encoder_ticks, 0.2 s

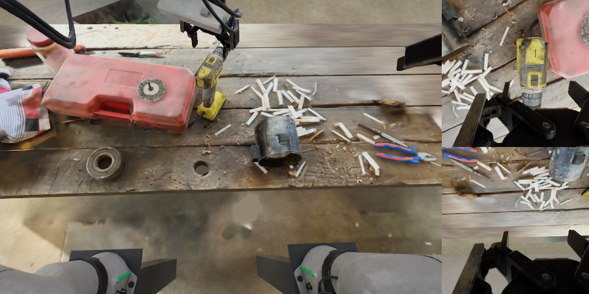R joints -3 -64 -8 -158 -5 126 -5, 350 -365 417, 51 -2 -86, 2 100 -1, 88. L joints -17 16 -13 -100 3 116 -3, 559 6 261, 0 0 -100, 45 89 0, 88. Camera 73 -3 698, 41 -3 -91, -3 -100 2
2015,1323,1958,247,1993,3480,1989,88,1859,2227,1904,908,2087,3372,2011,88

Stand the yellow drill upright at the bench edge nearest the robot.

2015,1323,1958,247,1993,3480,1989,88,1859,2228,1904,896,2088,3383,2009,88
